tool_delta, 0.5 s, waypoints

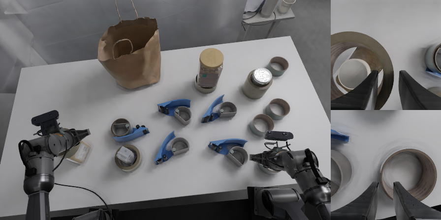R 323 786 154, 6 98 21, 99 -3 -15, 17. L -362 685 217, -15 90 41, 94 0 35, 22. Camera 871, -5 91 42, 100 6 0

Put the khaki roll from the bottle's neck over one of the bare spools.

R636491481504513497577 L495500520500499500501
